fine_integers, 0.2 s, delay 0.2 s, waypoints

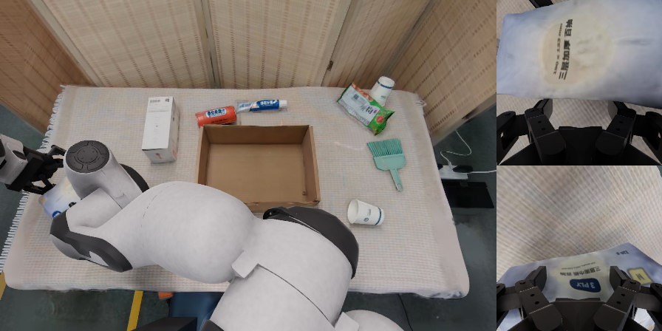R 414 383 122, 1 39 -92, -71 65 27, 76. L 481 488 120, 2 -37 -93, -78 57 -25, 68. Camera 203 -33 852, 40 0 -92, 1 -100 0
41363,38334,12166,-11260,26974,5454,7568,48145,48836,12022,12896,-26520,5239,6759

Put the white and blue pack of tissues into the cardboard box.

41965,38304,13465,-11278,26854,5605,7576,47259,47260,13291,12957,-26291,5323,6777
